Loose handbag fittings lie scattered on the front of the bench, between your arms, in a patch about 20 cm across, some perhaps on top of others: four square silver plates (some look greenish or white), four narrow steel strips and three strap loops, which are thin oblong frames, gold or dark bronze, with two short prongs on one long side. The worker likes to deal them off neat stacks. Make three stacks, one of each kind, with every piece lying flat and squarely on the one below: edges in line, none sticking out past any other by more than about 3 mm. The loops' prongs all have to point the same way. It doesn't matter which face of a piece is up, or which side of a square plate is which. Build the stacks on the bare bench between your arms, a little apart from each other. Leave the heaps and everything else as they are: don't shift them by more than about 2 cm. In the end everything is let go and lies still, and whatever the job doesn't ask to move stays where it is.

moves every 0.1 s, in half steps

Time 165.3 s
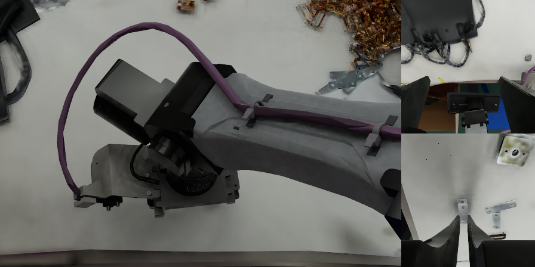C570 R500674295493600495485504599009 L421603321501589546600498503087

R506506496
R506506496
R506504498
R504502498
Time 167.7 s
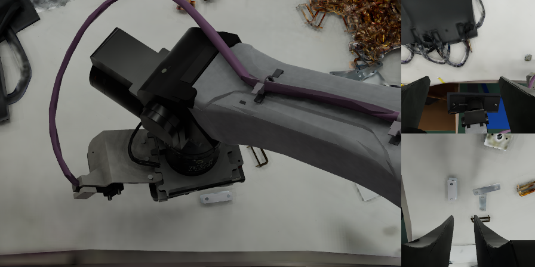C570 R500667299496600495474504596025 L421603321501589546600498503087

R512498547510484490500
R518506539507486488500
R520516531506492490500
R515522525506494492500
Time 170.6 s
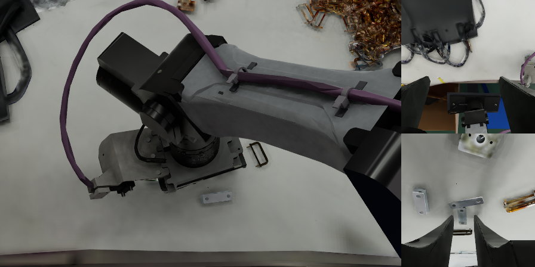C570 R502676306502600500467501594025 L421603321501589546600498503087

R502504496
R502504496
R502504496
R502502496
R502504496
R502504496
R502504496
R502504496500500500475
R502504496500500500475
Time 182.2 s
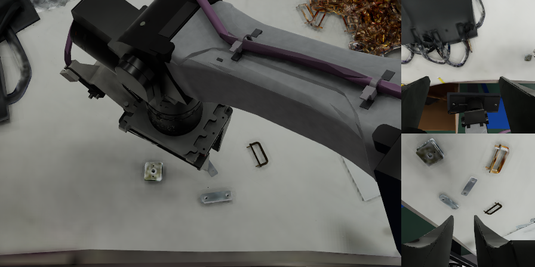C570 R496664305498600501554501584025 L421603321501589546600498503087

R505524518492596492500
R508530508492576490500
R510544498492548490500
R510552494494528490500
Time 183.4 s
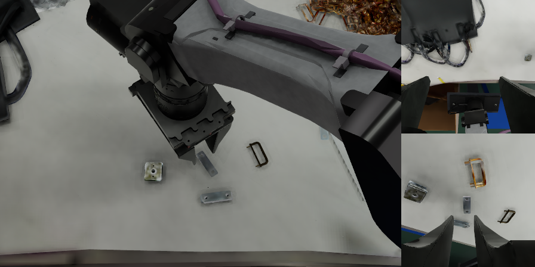C570 R495670308498600500583502556025 L421603321501589546600498503087

R514524493496502492500
R510516498498502494500
R504506500
R504502502
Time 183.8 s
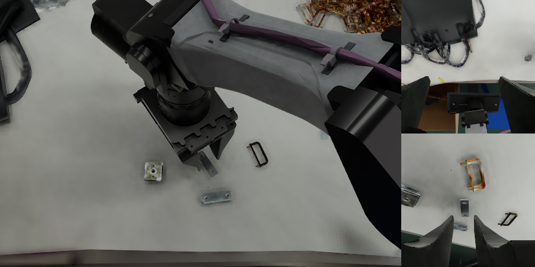C570 R496673307500600498583501556025 L421603321501589546600498503087

R502500500
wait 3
R502504498
R506508498498498498500
R504512498
R502512500
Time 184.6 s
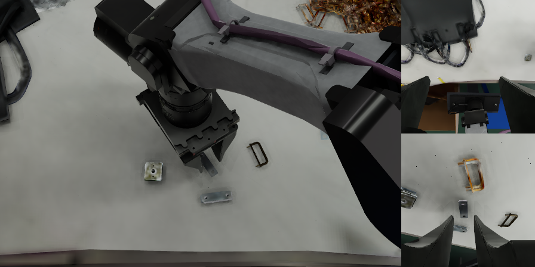C570 R497674306501600497583501555025 L421603321501589546600498503087

R500514500500496500500
R500512502
R498510502
R498510502
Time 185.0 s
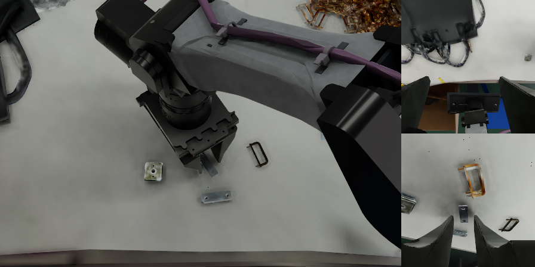C570 R497676307501600498583501555025 L421603321501589546600498503087

R498508502
R498504502
hold
hold
hold
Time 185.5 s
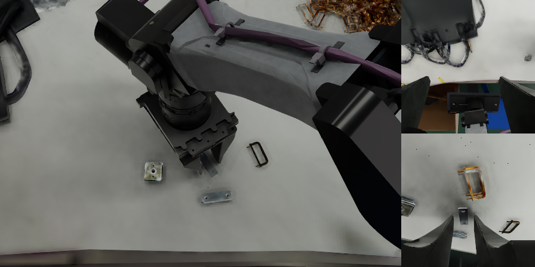C570 R497676306501600497583501555025 L421603321501589546600498503087

R498502502502498502475
R498502502502498502475
R500502498500498502491
R498502498500498502492
R498502498500498502492
R498502498500498502492
R494490502502500504492
R490478504504502506492
R488460507504502506492
R486442509506502508492
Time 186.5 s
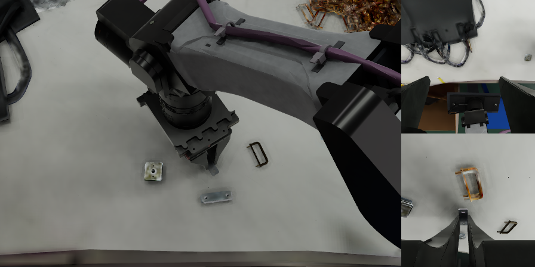C570 R497676307502600498583500556009 L421603321501589546600498503087

R484426503506486508492
R484414495508472510492
R487416483511442512492
R491422470511416512492
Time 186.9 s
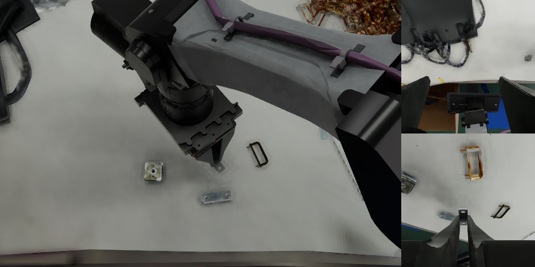C570 R498669306502600498574500567009 L421603321501589546600498503087

R494440458508390508492
R504460450506376504492
R512476451504376502492
R510478455504378502492
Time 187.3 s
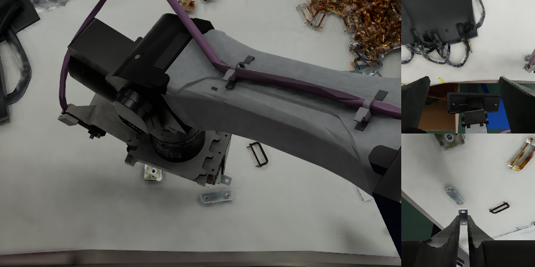C570 R498666299502600499533500594009 L421603321501589546600498503087

R506484468504400504492
R501490476504420506492
R501504484502450502492
R499516488500470500492
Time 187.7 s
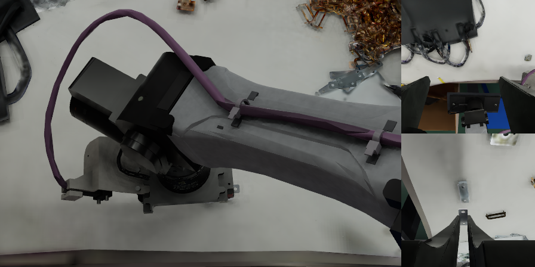C570 R500668294503600499490501600009 L421603321501589546600498503087

R492520496500484502492
R486524499502490504492
R490520494500492502492
R498510490498494498492
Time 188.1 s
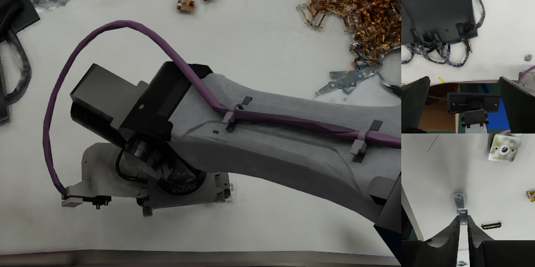C570 R499671295501600500487500599009 L421603321501589546600498503087

R500502490498494498492
R498500490
R498498490
R498498490
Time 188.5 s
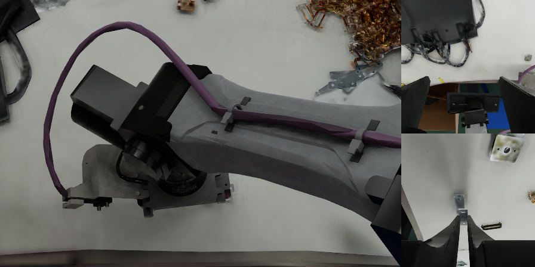C570 R499671295501600500486500599009 L421603321501589546600498503087

R498500490
R498500492
R500500496
hold
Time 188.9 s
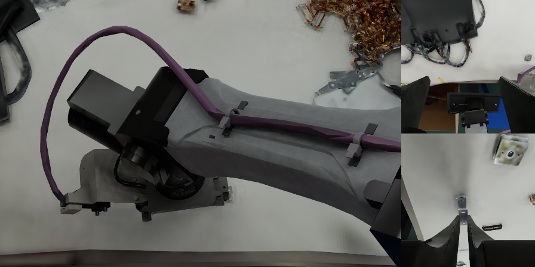C570 R498671295501600500484500599009 L421603321501589546600498503087

hold
R500504496
R500508492498500498492
R502512492
R502514494
R500514498
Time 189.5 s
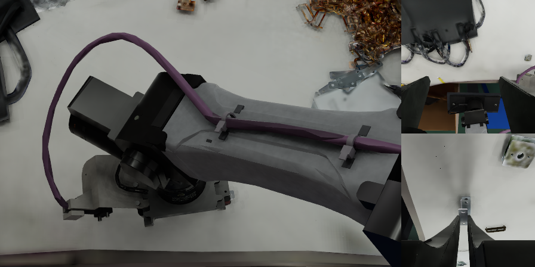C570 R499673293503600499484502599009 L421603321501589546600498503087

R492510502502502502492
R492508502
R494504502
R498504502
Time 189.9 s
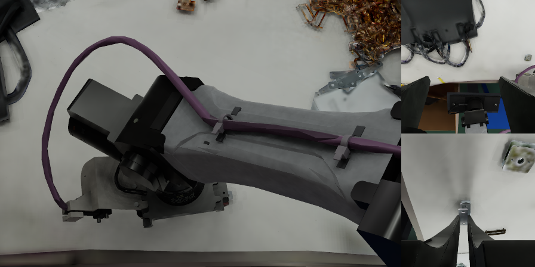C570 R499674293502600499483501599009 L421603321501589546600498503087

R496502502
R496502502
R496502502
R498502502
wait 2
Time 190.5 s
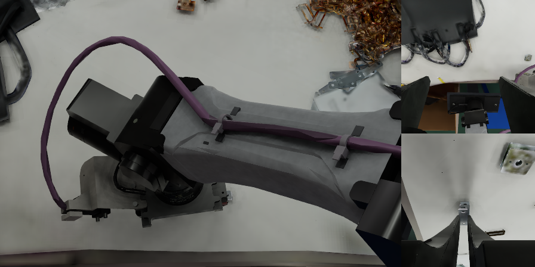C570 R498674294502600500483501599009 L421603321501589546600498503087

hold
hold
R502502504500502500492
R502502508500504500492
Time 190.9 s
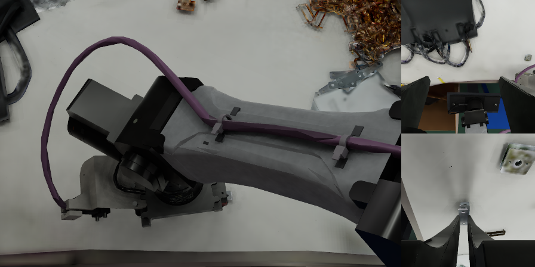C570 R498674294502600500484501599009 L421603321501589546600498503087

R502502508
R502500508
R500498506
R500498506
R500498506
R500498508
R500498506
R498498504
R500498504
R498498504
R498498504
R498498504
R498498504
R498498504
R498498502
R498498502
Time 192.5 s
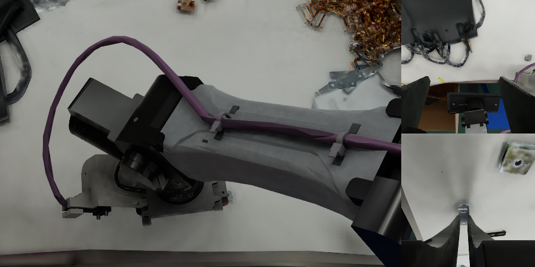C570 R498674294502600499485501599009 L421603321501589546600498503087

R498498502
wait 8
R496498498500498502492
R494496496
R496496496
R496498496
R498498496
R498498494
R498498496
R498498496
R498498496
R498498496
R498498496
hold
R500498500500500500517
R500498500500500500517
R500500500500500500513
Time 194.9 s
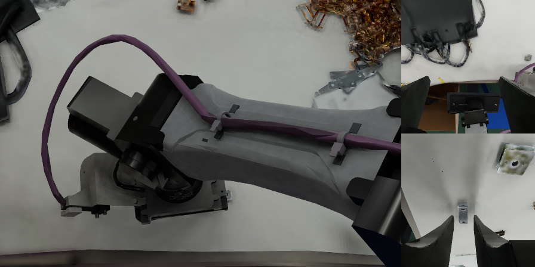C570 R498674294502600500485501599025 L421603321501589546600498503087

hold
R498492504502500502500
R494482510502502504500
R492468510502502506500
R490456508502500506500
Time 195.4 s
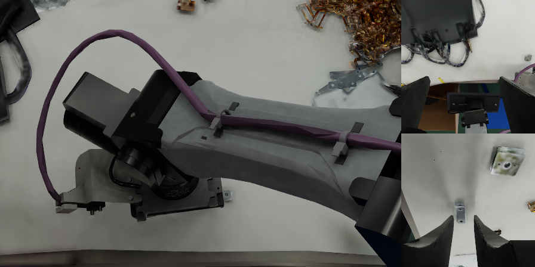C570 R497672295500600500485500599025 L421603321501589546600498503087

R502450510502516506500
R511446515502532506500
R530454531500568504508
R542462540500596504508
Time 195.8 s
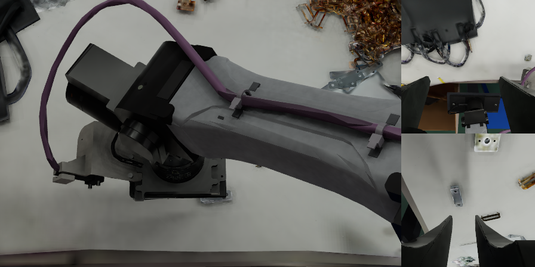C570 R499666298499600500503500600030 L421603321501589546600498503087

R552476550498622502505
R556484549498638502500
R552486548498640502500
R548490544498636502500
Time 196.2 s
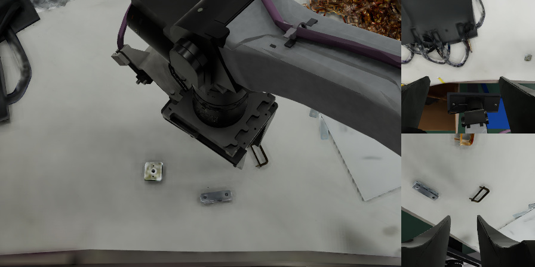C570 R509665307499600500564501577033 L421603321501589546600498503087

R537498528498610500500
R531508515498586498500
R520524501496554496500
R518542491494532494500
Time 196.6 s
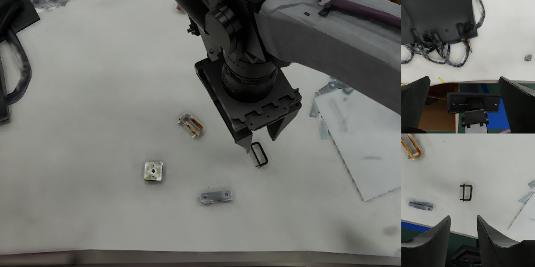C570 R512665310499600500589501545033 L421603321501589546600498503087

R512550493494516494500
R508556498496510494500
R510546496494508494500
R517536489494506492500
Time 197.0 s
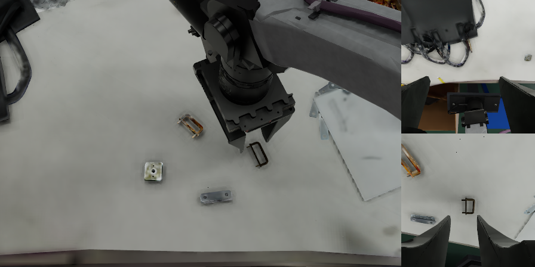C570 R511670312498600501591502542033 L421603321501589546600498503087

R519526487494506492500
R517524487494504494500
R517522489494504494500
R517522489494504494500
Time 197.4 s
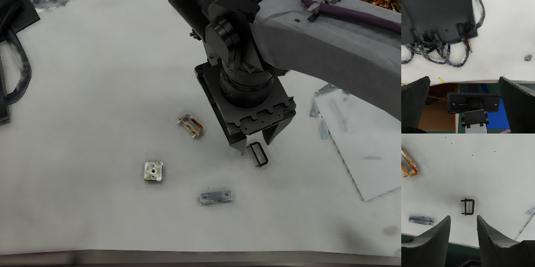C570 R512671311498600500591501542033 L421603321501589546600498503087

R516518491494504494500
R510512496496504496500
R506506498
hold
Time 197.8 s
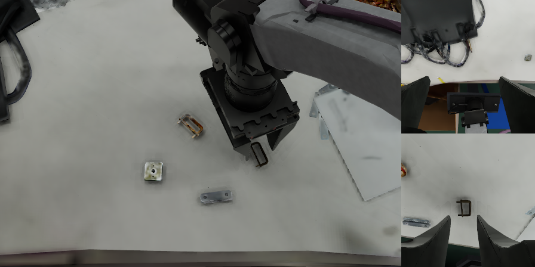C570 R513673310500600498592501540033 L421603321501589546600498503087

hold
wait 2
R502504498500500498500
R504510494498498498500
R502516496
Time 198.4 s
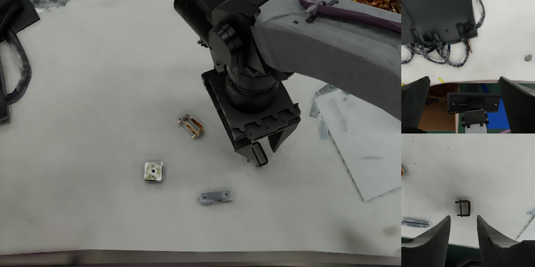C570 R514674309501600498592500540033 L421603321501589546600498503087

R500518498
R500514500
R500512500
R498508502502498500500
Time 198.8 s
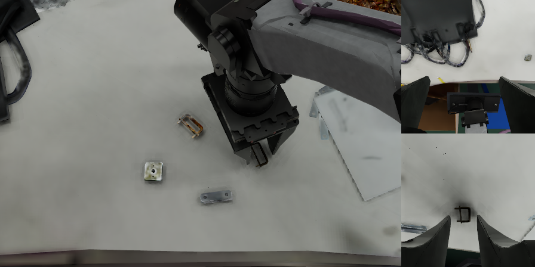C570 R513676310501600497592500540033 L421603321501589546600498503087

R498508502
R498506500
R498504498
hold
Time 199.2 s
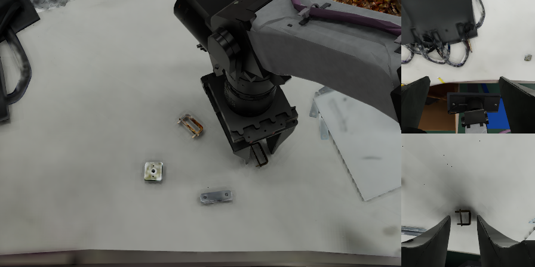C570 R513676310500600498592501540033 L421603321501589546600498503087

hold
hold
R500502498500498500468
R500502498500498500468
R498502496500498502484
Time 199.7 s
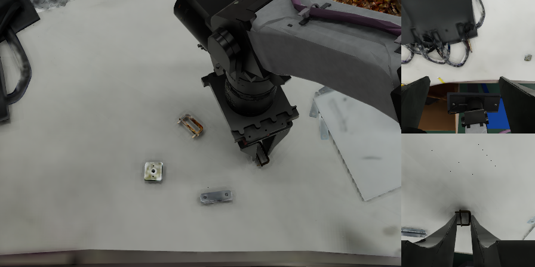C570 R514676310501600499592499540017 L421603321501589546600498503087

R498502496500498502484
R498502496498498502484
R492490500502498504490
R486478507504498506490
R484462509504498506490
R485444511506498506490
R457434526508486508490
R430428539513476511490
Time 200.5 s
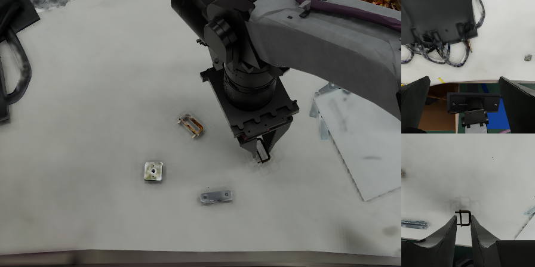C570 R512672312501600499591499541017 L421603321501589546600498503087

R391440557513456511490
R369466556508438506490
R388494537502438500490
R419504520498444496490
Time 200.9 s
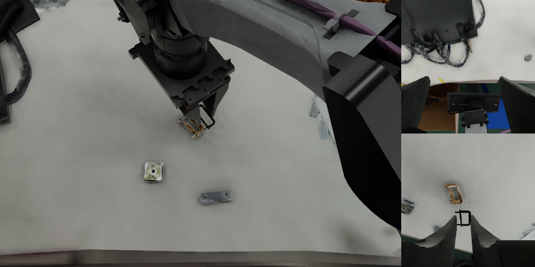C570 R494669320500600501578500562017 L421603321501589546600498503087

R466504502494464494490
R490508492494478494490
R492506496498486500490
R482508505504490506490
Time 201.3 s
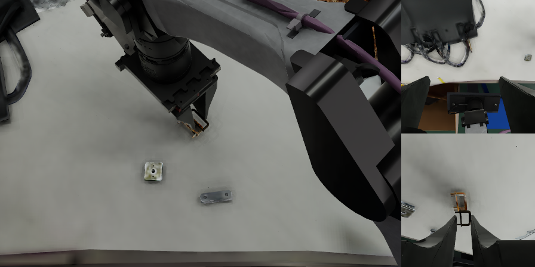C570 R493671319503600497572499569017 L421603321501589546600498503087

R484504503502492504490
R490502498500494502490
R494500494498494500490
R494500494500494500490
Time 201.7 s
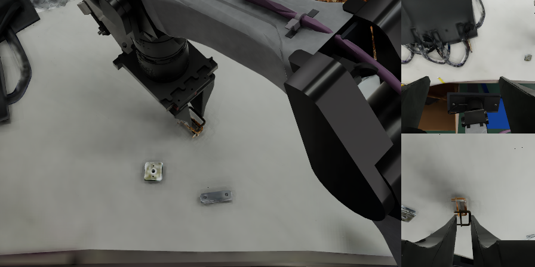C570 R492672321502600499572500570017 L421603321501589546600498503087

R492498494500494502490
R494498494498494500490
R494498494
R494498494
R494496498
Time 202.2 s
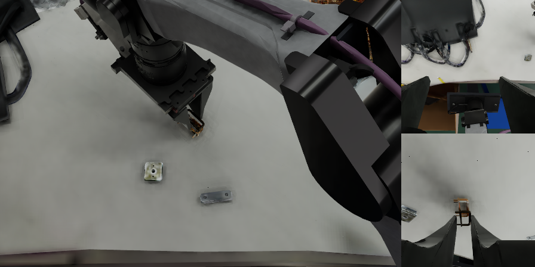C570 R491672320502600498570500571018 L421603321501589546600498503087

R494494502
R496494502
R496494504
R498496502
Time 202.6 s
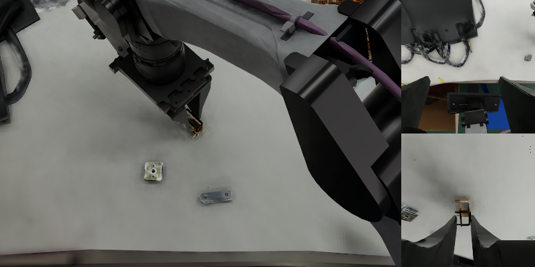C570 R491672320501600498570500572018 L421603321501589546600498503087

R498498502
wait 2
R502504500
R504508498
R506510496498498498490
R508514494
R506516496
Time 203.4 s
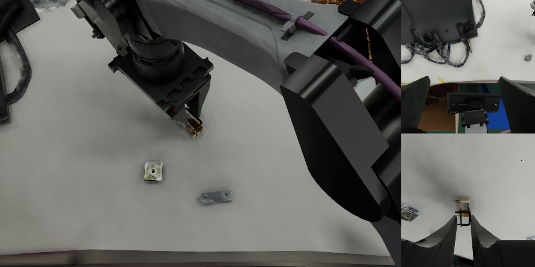C570 R491672320501600499569500572018 L421603321501589546600498503087

R504518498500500498490
R504516498
R504514496
R506514494
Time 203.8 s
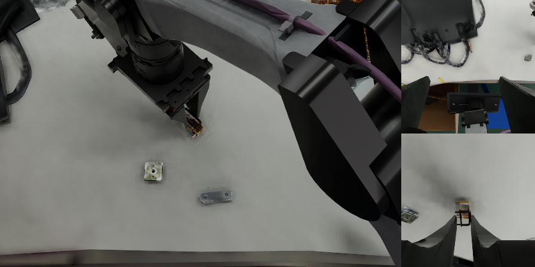C570 R490672320501600499569500572018 L421603321501589546600498503087

R506514496
R508514494
R508514494
R508510494
R506506498
